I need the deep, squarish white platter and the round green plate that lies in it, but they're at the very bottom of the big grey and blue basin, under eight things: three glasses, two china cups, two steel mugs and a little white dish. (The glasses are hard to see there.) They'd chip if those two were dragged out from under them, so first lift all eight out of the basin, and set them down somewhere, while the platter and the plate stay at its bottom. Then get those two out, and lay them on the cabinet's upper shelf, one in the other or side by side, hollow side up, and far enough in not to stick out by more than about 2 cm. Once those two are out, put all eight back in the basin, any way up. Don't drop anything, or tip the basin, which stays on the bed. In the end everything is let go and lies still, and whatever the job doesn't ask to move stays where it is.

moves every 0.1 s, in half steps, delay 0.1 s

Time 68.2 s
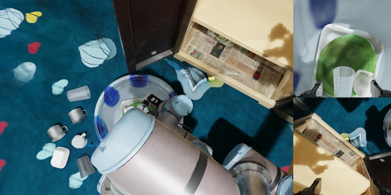C576 R614621309490588546401498484088 L502744288464593503410466473087

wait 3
L498510502498500502500
L493520503
L485546504493498503500
L477568506493498505500
L473580506493498505500
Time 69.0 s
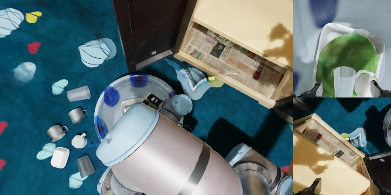C576 R614621309490588546401498484088 L501747288463593502410465473087

L469586503495498503500
L467584501
L466582498
L470568499
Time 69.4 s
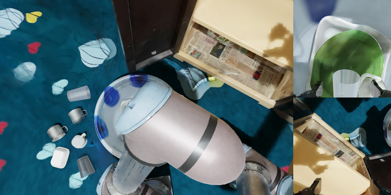C576 R614621309490588546401498484088 L498757289462592500411463474087

L476554498
L484536499
L490522498
L494510499500500500460
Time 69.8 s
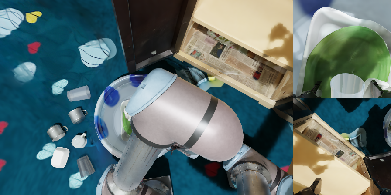C576 R614621309490588546401498484088 L495764289462592500411463473087

L496502499500500500460
L498498500500500500460
hold
L500496498498500500460
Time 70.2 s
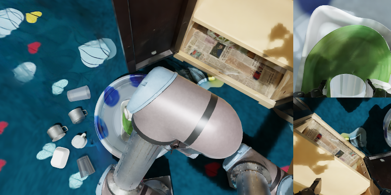C576 R614621309490588546401498484088 L495765289462592500411463473067

L500496498498500500460
L500498498500500500460
L500498500500500500460
hold
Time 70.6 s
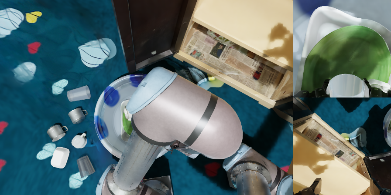C576 R614621309490588546401498484088 L495765289462592499411463474062

hold
L500484500
L500472500
L489434502
L479400507500498500490
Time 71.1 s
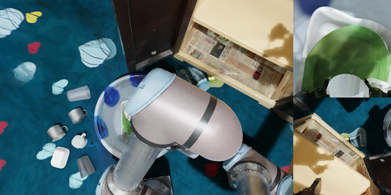C576 R614621309490588546401498484088 L495763289462592499411463474062

L449362516500494500490
L421334523500490500490
L400314530500488500490
L386304536500486500490
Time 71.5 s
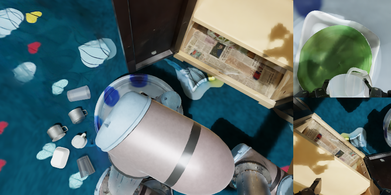C576 R614621309490588546401498484088 L490748291462592499412463472062

L369304541502484500490
L355310542502484500490
L335330549502480500490
L318348554502478500490
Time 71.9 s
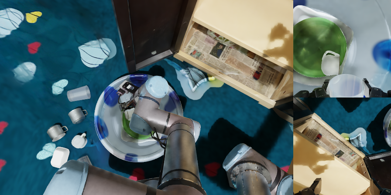C576 R614621309490588546401498484088 L475725296462592497414463466062

L301378562502476500490
L288404566502474502490
L277438570502472502490
L271466571502472502490
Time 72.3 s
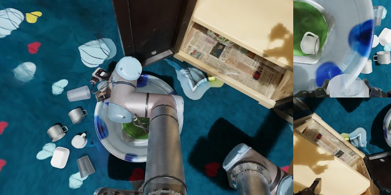C576 R614621309490588546401498484088 L453709303462592494417463457062

L269500572502470502490
L269526572502470502490
L277562570502472502490
L284590567502474502490
